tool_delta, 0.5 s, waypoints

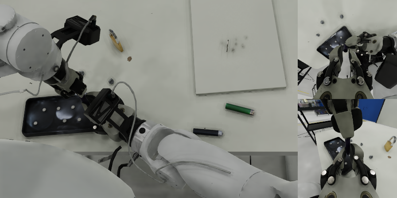R -274 793 423, -82 0 58, 58 0 82, 12. L -278 740 427, 10 98 15, 82 0 -58, 18. Camera 860, -15 87 46, 99 17 0

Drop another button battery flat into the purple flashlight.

R500500500500500500488 L494491492501500497501
